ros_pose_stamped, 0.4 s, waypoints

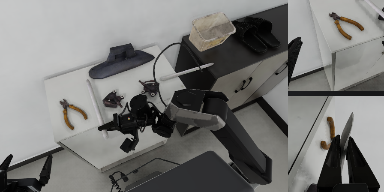R 337 84 60, 27 93 -23, 2 24 97, 9. L 293 286 162, 90 -35 -26, -37 -93 0, 106. Camera 66 38 670, 47 -21 -86, -42 -91 0
right_pose: {position: {x: 0.3368, y: 0.0841, z: 0.0605}, orientation: {x: 0.094, y: 0.780, z: 0.610, w: 0.102}}
right_gripper: {position: 0.0095}
left_pose: {position: {x: 0.2930, y: 0.2865, z: 0.1616}, orientation: {x: 0.778, y: -0.149, z: 0.600, w: 0.113}}
left_gripper: {position: 0.1056}

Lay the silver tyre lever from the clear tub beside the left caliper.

right_pose: {position: {x: 0.3367, y: 0.0858, z: 0.0461}, orientation: {x: 0.086, y: 0.775, z: 0.617, w: 0.108}}
right_gripper: {position: 0.0000}
left_pose: {position: {x: 0.2931, y: 0.2865, z: 0.1616}, orientation: {x: 0.778, y: -0.148, z: 0.600, w: 0.113}}
left_gripper: {position: 0.1060}
